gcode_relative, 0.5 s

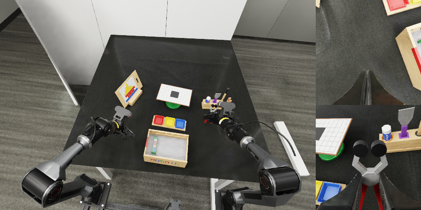R 396 -248 179, 77 16 -61, 5 -98 -20, 22. L 266 206 190, 43 -19 -88, -41 -91 0, 0. Camera -137 33 999, 57 2 -82, 6 -100 2

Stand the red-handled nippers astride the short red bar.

T1 G91 G1 X75.8 Y-95.2 Z-7.7 A-6.1 B-16.4 C-3.2 S0.0
